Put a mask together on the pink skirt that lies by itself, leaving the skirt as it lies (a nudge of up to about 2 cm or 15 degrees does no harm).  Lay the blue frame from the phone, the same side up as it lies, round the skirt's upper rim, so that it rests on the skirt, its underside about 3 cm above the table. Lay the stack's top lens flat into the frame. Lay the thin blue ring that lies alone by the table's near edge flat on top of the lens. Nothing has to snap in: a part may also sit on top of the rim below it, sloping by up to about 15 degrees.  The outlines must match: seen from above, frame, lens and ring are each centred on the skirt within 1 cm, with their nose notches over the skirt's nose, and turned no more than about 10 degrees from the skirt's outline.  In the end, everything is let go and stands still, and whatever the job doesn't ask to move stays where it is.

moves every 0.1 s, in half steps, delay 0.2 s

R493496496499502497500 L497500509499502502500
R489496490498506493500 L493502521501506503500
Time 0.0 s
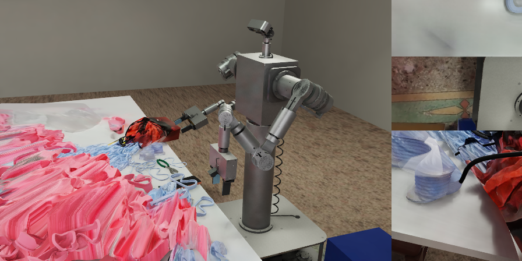C521 R476690775414540469457475587083e595663826 L522684579496600502466497594083e564659588

R474486476498512487500 L486502542502514507500
R463480466496516480500e380558493 L481504557502518511500
R452464450494522475500e335576444 L473506580501524515492
R443458443494526468500 L468506595502530520492
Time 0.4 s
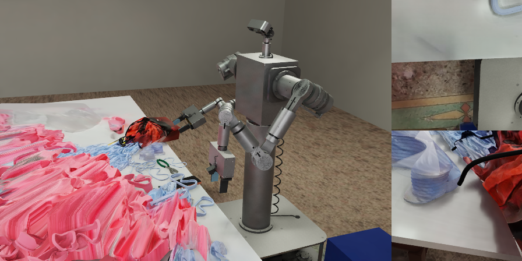C521 R473689773415547475462479590083e585669821 L520684584492600503472495596083e564660591

R448448430491528465493 L465506602502534520492
R457446428486530461493 L465508602502532520495e508516526
R464442433489532465489e312458345 L465506604502532520493e510514520
R473444438489532463492e331428375 L467506603502532520495
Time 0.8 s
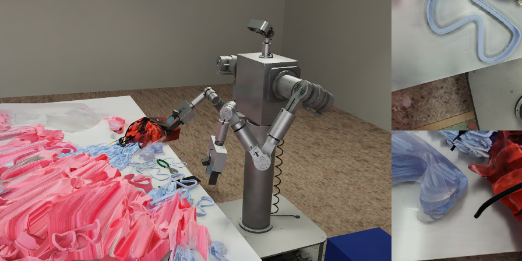C521 R463682763427567491479490597078e552680792 L512685604479598506494493600073e565664599

R483450452494526468490 L467506605502534520493
R493458459494524473492 L469508604502534518495
R499474472496516480493 L469506604502532518493
R500482481498508489500e453470495 L467506603502532520494
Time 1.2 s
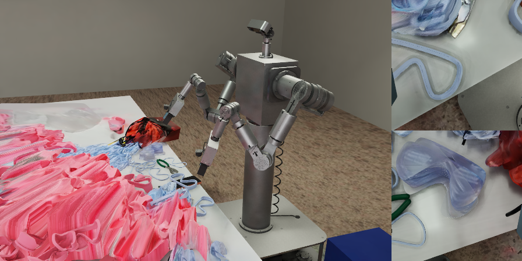C521 R458673752446584502501498600066e522669767 L504685625466593514520493598065e566667604

R503492491497502495500e466488518 L469506604502532520493e499500504
R500496500 L470506600502532518495e496498501
L477506581501526515495
L481504569502520513500
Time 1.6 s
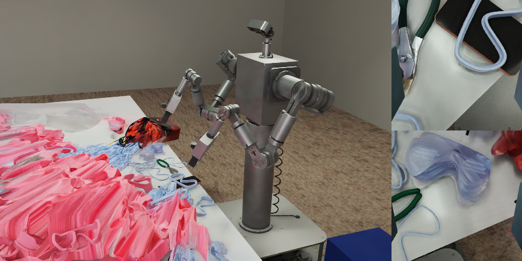C521 R458670749452588503507500600061e513663764 L496686646457587524543496590057e566668607

Re483498518 L488504549502514507500
Re480498523 L494504530501508503500
R499498504 L499502515
L502502507
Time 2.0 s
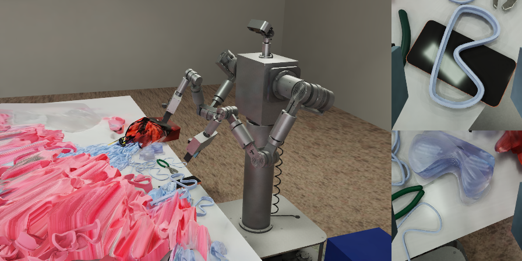C521 R458670749453588503506500600061e512663765 L492687658453583530555500584054e566667609

L503502505
L503500505
L503500505
L503502505
